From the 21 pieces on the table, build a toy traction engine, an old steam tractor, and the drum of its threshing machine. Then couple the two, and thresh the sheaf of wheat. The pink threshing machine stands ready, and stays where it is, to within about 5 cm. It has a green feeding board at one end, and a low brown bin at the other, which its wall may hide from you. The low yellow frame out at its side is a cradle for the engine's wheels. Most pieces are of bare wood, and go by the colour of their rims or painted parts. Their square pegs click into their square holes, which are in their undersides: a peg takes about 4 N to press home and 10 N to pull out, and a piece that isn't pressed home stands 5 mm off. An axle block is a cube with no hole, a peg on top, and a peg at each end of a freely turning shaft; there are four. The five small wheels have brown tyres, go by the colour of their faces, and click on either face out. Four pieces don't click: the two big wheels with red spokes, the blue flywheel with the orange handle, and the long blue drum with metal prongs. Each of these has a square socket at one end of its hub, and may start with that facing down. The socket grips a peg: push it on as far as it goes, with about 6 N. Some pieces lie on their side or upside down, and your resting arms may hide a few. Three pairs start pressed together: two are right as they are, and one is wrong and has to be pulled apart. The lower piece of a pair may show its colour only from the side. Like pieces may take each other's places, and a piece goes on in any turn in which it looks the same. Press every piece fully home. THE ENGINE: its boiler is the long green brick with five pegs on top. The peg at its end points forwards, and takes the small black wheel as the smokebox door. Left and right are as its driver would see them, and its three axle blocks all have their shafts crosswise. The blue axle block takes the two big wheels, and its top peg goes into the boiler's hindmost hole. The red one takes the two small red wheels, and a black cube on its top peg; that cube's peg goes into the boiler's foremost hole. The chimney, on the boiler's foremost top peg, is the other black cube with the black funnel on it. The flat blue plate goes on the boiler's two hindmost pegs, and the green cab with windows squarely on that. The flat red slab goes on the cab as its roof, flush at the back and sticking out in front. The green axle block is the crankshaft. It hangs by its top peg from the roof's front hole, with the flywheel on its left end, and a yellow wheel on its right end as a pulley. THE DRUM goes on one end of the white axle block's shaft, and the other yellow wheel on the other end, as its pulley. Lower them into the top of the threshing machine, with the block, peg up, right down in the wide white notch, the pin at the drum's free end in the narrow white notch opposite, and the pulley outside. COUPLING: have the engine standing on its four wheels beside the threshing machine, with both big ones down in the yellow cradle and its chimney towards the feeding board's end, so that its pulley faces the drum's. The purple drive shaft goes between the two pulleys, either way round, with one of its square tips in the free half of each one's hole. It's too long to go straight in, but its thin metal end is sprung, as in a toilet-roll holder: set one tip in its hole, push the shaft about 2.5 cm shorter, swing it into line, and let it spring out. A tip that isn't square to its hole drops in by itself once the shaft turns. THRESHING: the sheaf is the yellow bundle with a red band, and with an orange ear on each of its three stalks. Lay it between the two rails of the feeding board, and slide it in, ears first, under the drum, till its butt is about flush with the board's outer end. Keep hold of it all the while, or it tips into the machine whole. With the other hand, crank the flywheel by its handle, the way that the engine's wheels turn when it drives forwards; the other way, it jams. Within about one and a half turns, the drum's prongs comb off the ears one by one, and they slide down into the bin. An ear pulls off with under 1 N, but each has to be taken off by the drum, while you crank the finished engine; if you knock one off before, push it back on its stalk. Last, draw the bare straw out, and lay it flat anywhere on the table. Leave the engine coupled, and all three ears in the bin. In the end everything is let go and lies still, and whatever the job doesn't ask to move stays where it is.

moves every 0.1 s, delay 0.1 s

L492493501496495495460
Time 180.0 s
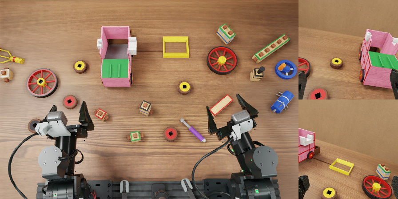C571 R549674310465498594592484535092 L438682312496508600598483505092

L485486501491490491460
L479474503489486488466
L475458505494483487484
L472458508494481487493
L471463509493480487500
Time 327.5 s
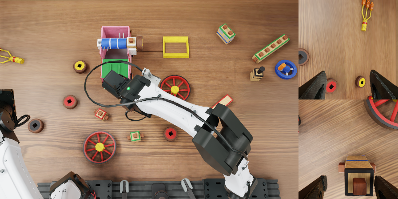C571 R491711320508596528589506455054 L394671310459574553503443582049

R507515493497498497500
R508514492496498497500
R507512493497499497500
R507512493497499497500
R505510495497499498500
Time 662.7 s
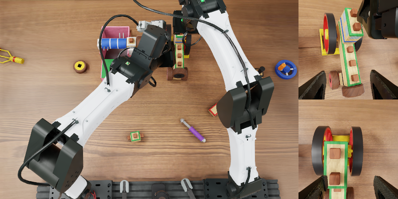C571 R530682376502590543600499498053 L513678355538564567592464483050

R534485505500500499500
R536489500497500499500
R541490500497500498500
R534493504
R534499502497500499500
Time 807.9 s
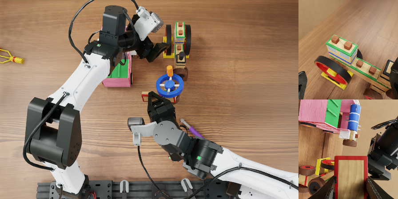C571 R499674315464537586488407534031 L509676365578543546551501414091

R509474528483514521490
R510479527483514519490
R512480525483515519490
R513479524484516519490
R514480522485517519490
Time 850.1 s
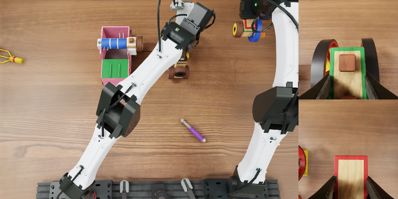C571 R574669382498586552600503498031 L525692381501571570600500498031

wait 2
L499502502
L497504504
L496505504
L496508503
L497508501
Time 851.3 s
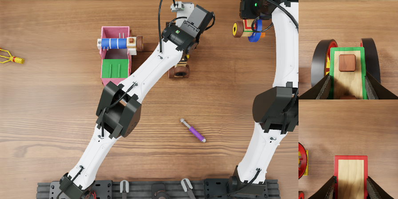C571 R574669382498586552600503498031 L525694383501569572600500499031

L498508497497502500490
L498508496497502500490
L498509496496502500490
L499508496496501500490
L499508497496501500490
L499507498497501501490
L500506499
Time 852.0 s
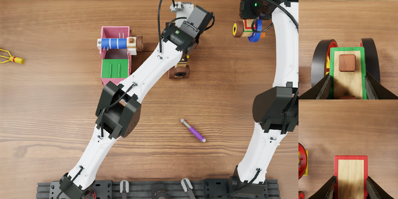C571 R574669382498586552600503498031 L525694383501569572600499500031

L500506499
L500506499
L500506500
L501505499
L501505499
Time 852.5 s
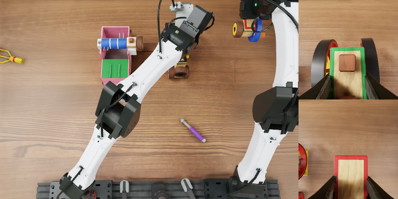C571 R574669382498586552600503498031 L525694383501570572600499500031

L501505500
L501505500
L501505500
L501505500
L501504500
L501505500
L501508498497502501490
L500511497495502501490
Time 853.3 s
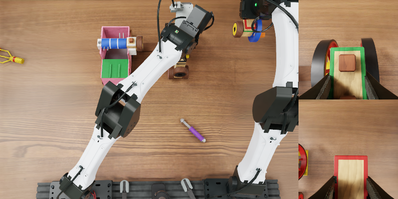C571 R574669382498586552600503498031 L524694382501570571600499499031

L498511497496502501490
L496510498
L496511497
L496511496497500502490
L502512495497501502490
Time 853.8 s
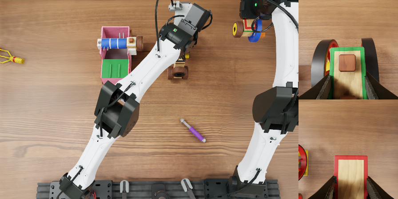C571 R574669382498586552600503498031 L524694382503572570600498498031

L507511495498501502490
L510510495
L508510496
L506510497
L503511498
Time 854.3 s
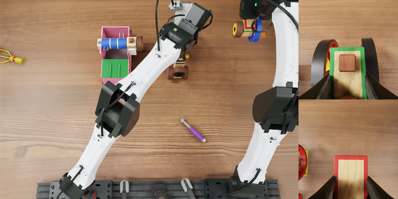C571 R574669382498586552600503498031 L524694382503572569600499498031

L500510498
L497511498
L497508498499499501490
L499504497500499501490
L500505497
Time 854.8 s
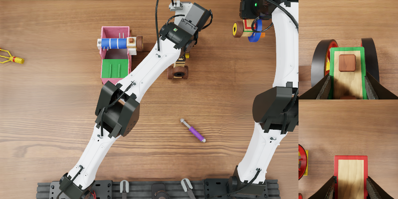C571 R574669382498586552600503498031 L524694383503572570600499497031

L500505497
L500505497
L500505497
L500504497
L500505497
L499505497
L498505498
L497505498
L497505498
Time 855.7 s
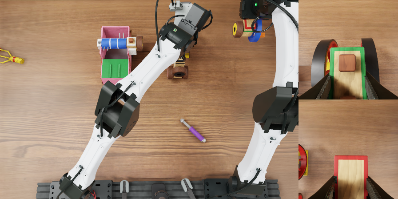C571 R574669382498586552600503498031 L524694382503571570600498497031

L498504499
L498504499
L498504500
L498504500
L498504500
L498504500
L499504500
L499503500
L499503500
L499503500
L499503500
L499503500
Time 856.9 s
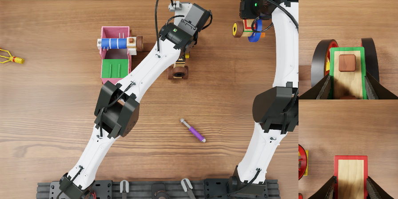C571 R574669382498586552600503498031 L524694382503571570600498498031

L501497499
L504491498500501500490
L505485499
L507480499
L495479495503501499490
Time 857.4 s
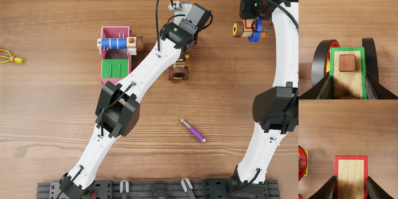C571 R574669382498586552600503498031 L524694382501573569600500499031

L483478492504501498490
L482480490503501499490
L479478487502502501490
L475478488502501501490
L472478487502501502490
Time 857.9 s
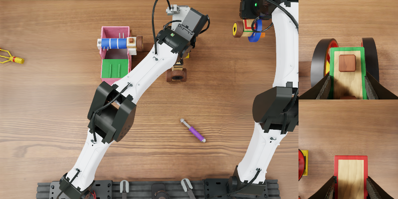C571 R574669382498586552600503498031 L522694379503570571600497498031

L475480492
L474482495
L475483498
L476482497
L478482497503499501490
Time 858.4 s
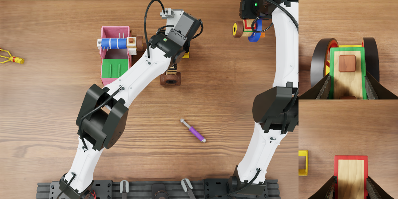C571 R574669382498586552600503498031 L517692375504570571600499496031

L479482498503499500490
L481480498503499500490
L484479497503500500490
L485479500504500500490
L486479502504500501490
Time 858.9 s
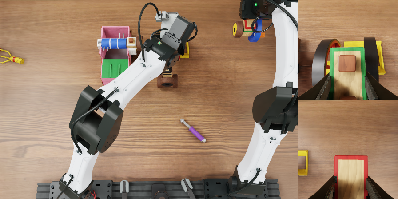C571 R574669382498586552600503498031 L513693372503571571600498497031

L487479503504500501490
L487479504503500502490
L487479504503500502490
L488479504504500502490
L489479504504499502490
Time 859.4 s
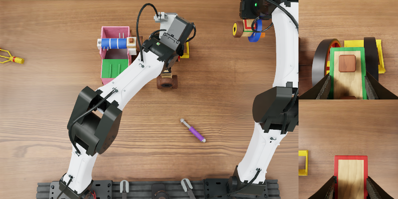C571 R574669382498586552600503498031 L513693372504571570600498496031

L489480505504499502490
L491480505505498501490
L495481506505498500490
L499483504505498499490
L503484502504499497490
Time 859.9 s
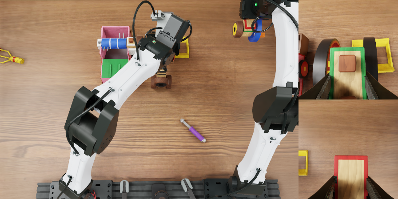C571 R574669382498586552600503498031 L509692372501572570600503496031

L505485502504499496490
L506486501503500496490
L507486501503500495490
L508487501503500495490
L507487501503500495490
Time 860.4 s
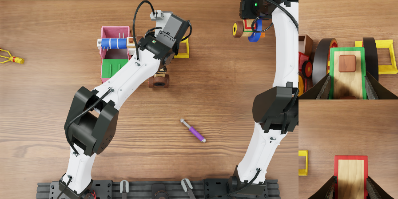C571 R574669382498586552600503498031 L508692372499571570600504497031

L507489501502500496490
L507492500502500496490
L507496500501501497490
L505497501
L503498500
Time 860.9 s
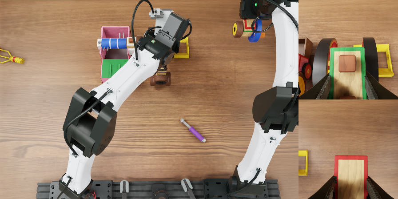C571 R574669382498586552600503498031 L508689373500569572600502498031

L503498500
L503498500
L502498501
L501498501
L501498501
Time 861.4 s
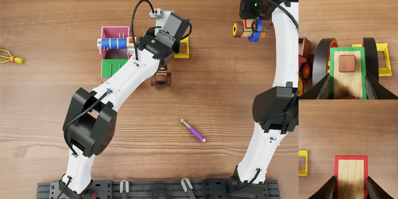C571 R574669382498586552600503498031 L509689373501570572600501497031

L501498501
L500498501
L500498501
L501498501
L501498501
L500498501
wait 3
L512500505499500500490
L524500510498500499490
L532505517
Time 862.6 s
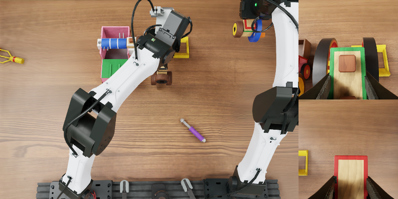C571 R574669382498586552600503498031 L510685374502569573600499497031

L533525515494500501490
L522541508491499504490
L517543507491499504490
L515536508493499503490
L515528508495499502490
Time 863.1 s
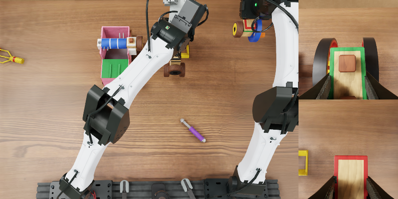C571 R574669382498586552600503498031 L520682379504569572600497497031

L515527506495499502490
L513530504494500503490
L509533502495500503490
L505538501495500503490
L503541499494500504490
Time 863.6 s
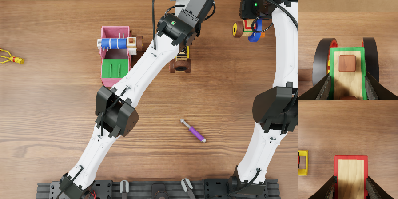C571 R574669382498586552600503498031 L525680382506568573600495497031

L501547496492500505490
L500548495492500506490
L500545495492500505490
L499538495493500505490
L500534495494500504490
